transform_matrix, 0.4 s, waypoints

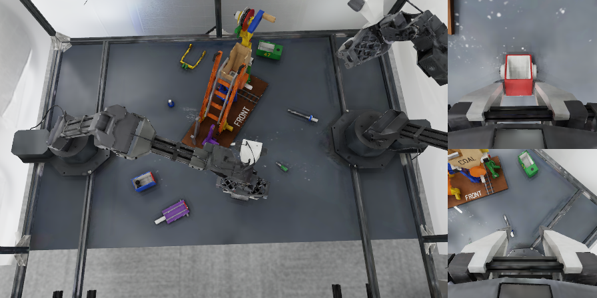R 154 -332 299, 38 33 -86, 66 -75 0, 45. L -160 -57 31, 0 0 -100, -25 -97 0, 40. Camera -319 -13 968, 30 1 -95, -2 -100 -1
right matrix: 0.651 0.656 0.381 0.154 0.569 -0.755 0.327 -0.332 0.502 0.004 -0.865 0.299; gripper: 0.045
left matrix: 0.967 -0.254 -0.001 -0.160 -0.254 -0.967 -0.004 -0.057 0.000 0.004 -1.000 0.031; gripper: 0.040

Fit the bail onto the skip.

right matrix: 0.651 0.656 0.381 0.154 0.569 -0.755 0.328 -0.332 0.503 0.004 -0.864 0.299; gripper: 0.046
left matrix: 0.968 -0.253 -0.003 -0.159 -0.253 -0.968 0.005 -0.056 -0.005 -0.005 -1.000 0.028; gripper: 0.062
